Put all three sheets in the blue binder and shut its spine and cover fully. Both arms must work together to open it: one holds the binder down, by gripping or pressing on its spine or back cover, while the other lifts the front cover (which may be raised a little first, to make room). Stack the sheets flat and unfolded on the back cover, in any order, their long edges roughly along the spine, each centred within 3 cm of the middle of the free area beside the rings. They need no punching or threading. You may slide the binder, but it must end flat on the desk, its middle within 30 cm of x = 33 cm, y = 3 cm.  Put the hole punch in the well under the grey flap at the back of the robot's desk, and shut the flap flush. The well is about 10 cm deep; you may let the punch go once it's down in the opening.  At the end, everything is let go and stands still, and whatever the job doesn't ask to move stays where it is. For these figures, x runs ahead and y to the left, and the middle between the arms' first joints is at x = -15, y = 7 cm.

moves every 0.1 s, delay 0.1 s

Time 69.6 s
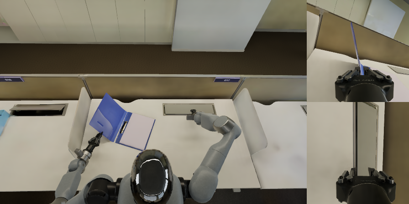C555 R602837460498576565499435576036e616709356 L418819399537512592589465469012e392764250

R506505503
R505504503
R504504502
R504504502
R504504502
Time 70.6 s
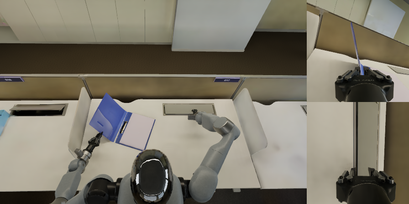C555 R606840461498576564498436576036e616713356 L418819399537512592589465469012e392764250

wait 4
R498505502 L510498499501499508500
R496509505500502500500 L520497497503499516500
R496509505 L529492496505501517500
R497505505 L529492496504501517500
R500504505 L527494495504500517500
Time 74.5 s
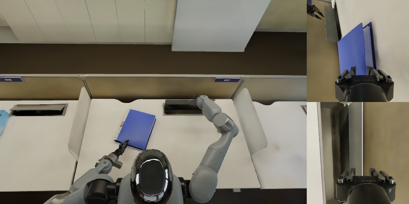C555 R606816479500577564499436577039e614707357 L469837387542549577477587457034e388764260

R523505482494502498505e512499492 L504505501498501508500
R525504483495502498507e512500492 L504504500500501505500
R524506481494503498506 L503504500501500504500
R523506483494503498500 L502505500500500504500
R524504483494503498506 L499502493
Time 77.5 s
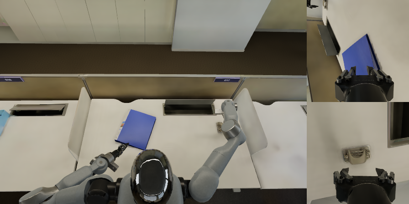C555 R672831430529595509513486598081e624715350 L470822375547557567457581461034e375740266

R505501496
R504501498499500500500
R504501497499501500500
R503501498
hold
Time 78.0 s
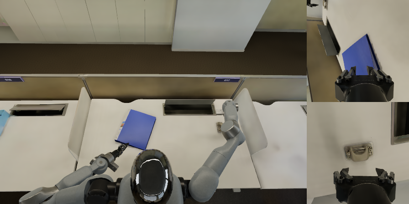C555 R675831428530595507514488598081e624716351 L470822375547557567457581461034e375740266

hold
hold
hold
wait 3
R495510501497496500500
R491520501495493500500
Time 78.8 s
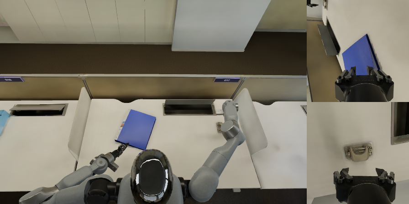C555 R675832428530595506513489599081e623717351 L470822375547557567457581461034e375740266

R490523502496494500500
R493519501498496500500
R494514501
R494511501
R492507502
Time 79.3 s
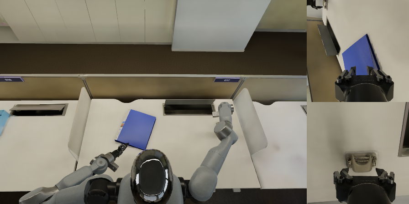C555 R670841429529596504505494600081e618725354 L470822375547557567457581461034e375740266

R491503501
R493501501500500500464
R497500501500500500464
R500500500500500500473
R500500500500500500485
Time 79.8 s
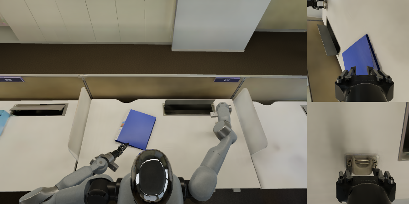C555 R667843429529596504505494600061e618724355 L470822375547557567457581461034e375740266

R500500500500500500485
R500500500500500500485
R500493500
R500486500
R502471501
R502461500
R501473501
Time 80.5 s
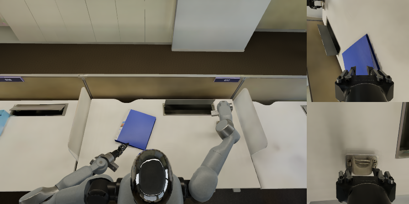C555 R667835429529596504505495600061e620719354 L470822375547557567457581461034e375740266

R499491501e507495495
R499501498e505502496
hold
hold
hold
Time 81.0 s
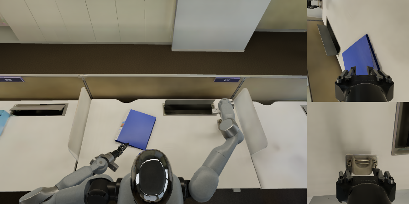C555 R667831429529596504505494600061e622715352 L470822375547557567457581461034e375740266

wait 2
R488499506503506503490
R475499511506513506490
R468500514507515508490
R467500514507514508490
R467501514507514508490
R467500513507515508490
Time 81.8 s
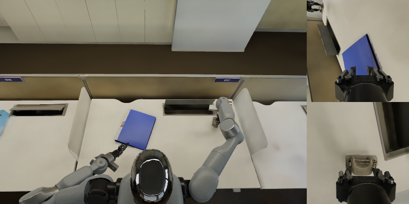C555 R655831435520598508530486594061e623715351 L470822375547557567457581461034e375740266

R468500513507515508490
R468500513507514508490e508505494
R468500513507514508490e508506493
R466501513507515509490
R466502512507514508490
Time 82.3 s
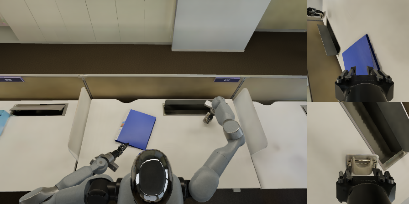C555 R639831442510598517557480580061e625716349 L470822375547557567457581461034e375740266

R467502512507514508490
R466502511507514508490
R467501512507514508490
R466501512506514509490
R467501512506514509490
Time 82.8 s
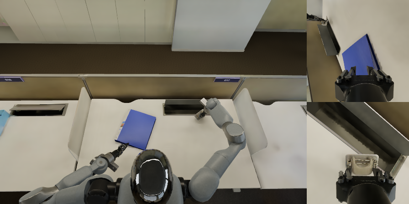C555 R623831449503596529579480557061e628719347 L470822375547557567457581461034e375740266

R468501512507514507490
R468501511507514506490
R466501511506513507490
R466501511506513508490
R466501512507514508490
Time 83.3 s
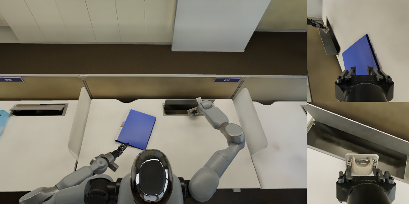C555 R608831455500592540594486531061e627721347 L470822375547557567457581461034e375740266

R465501512507514508490e495505504
R465502512507514508490e491503508
R467503513506513506490
R470511515504508505490
R471518517503504504490
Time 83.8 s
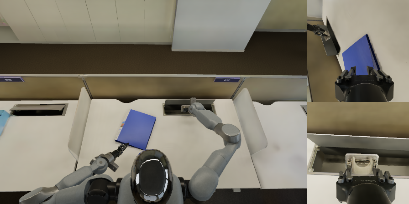C555 R592832463500586551600497505061e624726350 L470822375547557567457581461034e375740266

R482515514502504502490
R486519514
R486524518e470514517
R488524515
R497527511
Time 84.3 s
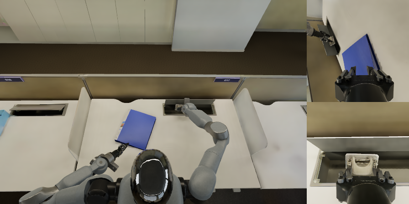C555 R581842470499585553600500501061e612733357 L470822375547557567457581461034e375740266

R501532510
R502525505
R502522504
R504524507
R502529503
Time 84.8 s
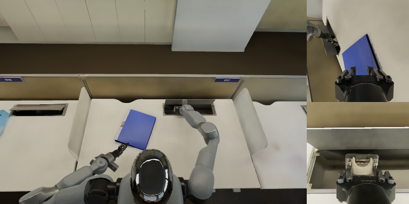C555 R580854474499585553600500501061e601741360 L470822375547557567457581461034e375740266

R503527502
R504514503500500499524
R504505501500500499524
R503499501500500500520
R501500500500500500506
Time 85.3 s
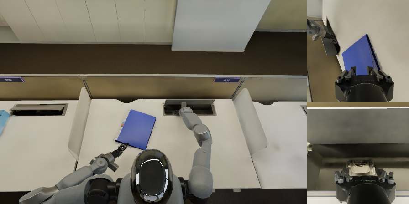C555 R580862475500585553600500501080e594748360 L470822375547557567457581461034e375740266

hold
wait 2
R501483498
R501464497
R497452500
R492453499501499501500
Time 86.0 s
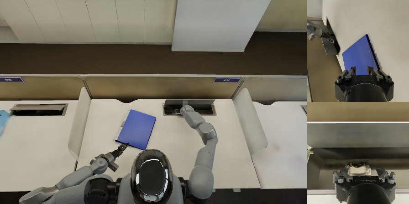C555 R583853474501585553600498500083e601742360 L470822375547557567457581461034e375740266

R492455499502499501492
R493455501503499501492e524480492
R494455502503499501489e522482491
R494455501503499502493
R495472501502500501495
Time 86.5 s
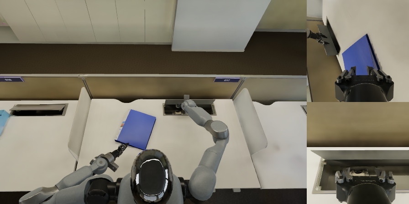C555 R582831475501583556600499501074e613730357 L470822375547557567457581461034e375740266

R496490500
R495501498
R497501499
R497500499
R497500499
R498500500
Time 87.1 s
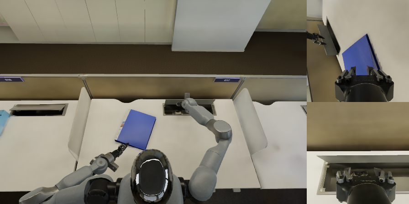C555 R581826475501582557600499500071e615727356 L470822375547557567457581461034e375740266

hold
hold
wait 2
R499485509
R498470518
R498468531
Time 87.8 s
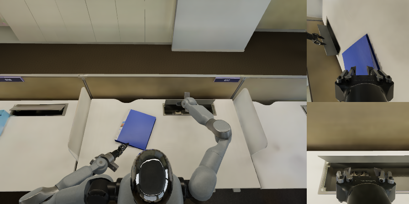C555 R580823476500583556600499501071e613727357 L470822375547557567457581461034e375740266

R500479536
R503490524
R505504521
R505517524
R504524511e472512509
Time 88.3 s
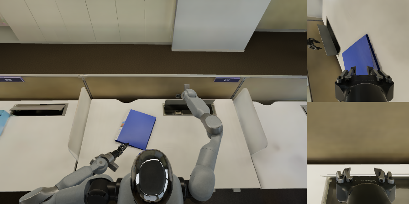C555 R579818490499582557600500501071e603726363 L470822375547557567457581461034e375740266

R507524497
R507517486
R502512478
R499509473
R498511470
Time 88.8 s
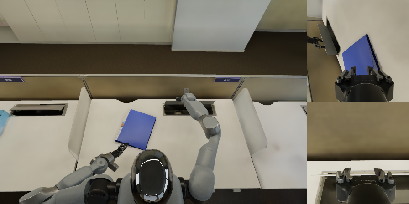C555 R581826486501582558600499500071e602729362 L470822375547557567457581461034e375740266

R496515468
R496519468
R497516476
R498521479
R500526480
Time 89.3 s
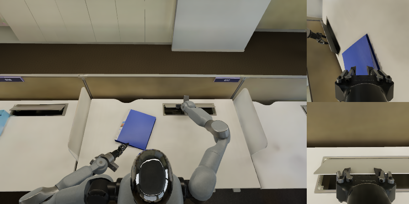C555 R580833473500582558600499500071e613729357 L470822375547557567457581461034e375740266

R500525481
R500524487
R500523495
R501523496
R502519497
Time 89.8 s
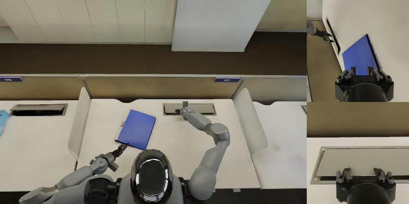C555 R580845467500582557600500500071e614734355 L470822375547557567457581461034e375740266

R502510500
R502506500
R502498494
R501491489
R501477482
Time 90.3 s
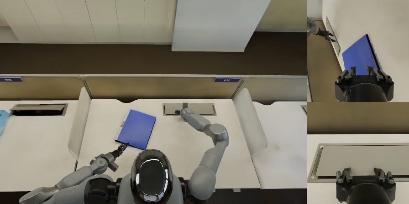C555 R581847466501582557600499500071e615735354 L470822375547557567457581461034e375740266

R499466478
R498463474
R495464472e531486476
R496465470e529489475
R496465471
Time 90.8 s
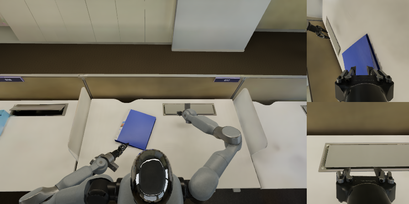C555 R582831454502582557600498500071e627727347 L470822375547557567457581461034e375740266

R496478483
R496491495
R498499498
hold
hold
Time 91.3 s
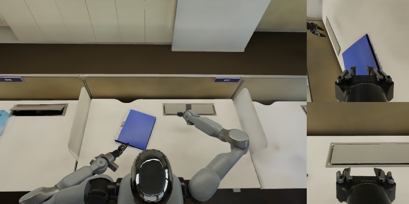C555 R581824448500582557600499500071e633724341 L470822375547557567457581461034e375740266

hold
hold
hold
hold
hold
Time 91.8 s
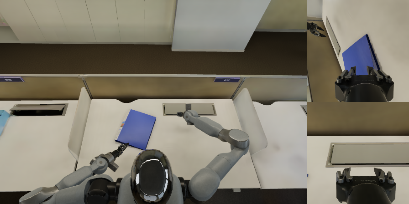C555 R581824448500582557600499500071e633724341 L470822375547557567457581461034e375740266

hold
hold
hold
hold
hold
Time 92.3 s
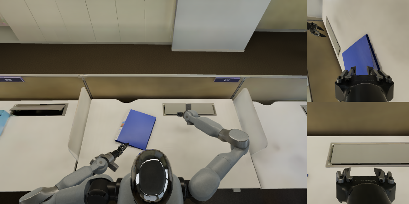C555 R581824448500582557600499500071e633724341 L470822375547557567457581461034e375740266

hold
hold
hold
hold
hold
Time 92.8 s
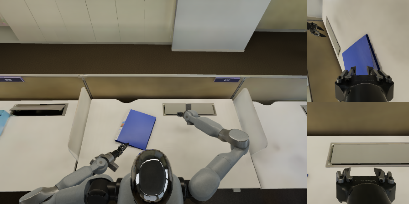C555 R581824448500582557600499500071e633724341 L470822375547557567457581461034e375740266

done
